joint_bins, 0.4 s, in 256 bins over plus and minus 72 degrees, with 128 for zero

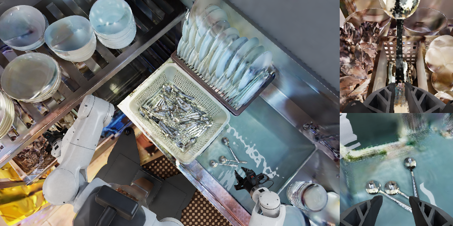R joints 23 9 -45 -90 43 10 51, 353 -427 181, 38 45 -81, 77 -64 0, 37. L joints -2 -82 125 -134 90 -23 -55, 91 535 153, 14 74 -66, 97 -22 -4, 10. Camera 233 -88 1367, 19 9 -98, 45 -89 0

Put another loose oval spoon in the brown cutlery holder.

128 128 128 128 128 128 128 115 133 132 129 136 139 135 132 0
